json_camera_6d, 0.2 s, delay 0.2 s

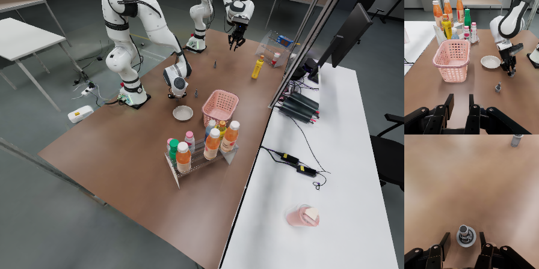R -207 -299 1243, -22 2 98, 96 -19 22, 49. L 230 -646 1139, -36 93 0, -92 -36 19, 28. Camera 876, 7 -59 -81
{"right": {"position": [-0.207, -0.299, 1.243], "rotation": [-0.186, -0.982, -0.019, 0.958, -0.185, 0.219], "gripper": 0.049}, "left": {"position": [0.230, -0.646, 1.139], "rotation": [-0.174, -0.065, -0.983, -0.915, -0.358, 0.186], "gripper": 0.028}}

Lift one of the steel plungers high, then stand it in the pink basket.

{"right": {"position": [-0.205, -0.301, 1.243], "rotation": [-0.192, -0.981, -0.019, 0.957, -0.191, 0.218], "gripper": 0.050}, "left": {"position": [0.230, -0.646, 1.139], "rotation": [-0.175, -0.065, -0.982, -0.915, -0.358, 0.186], "gripper": 0.028}}
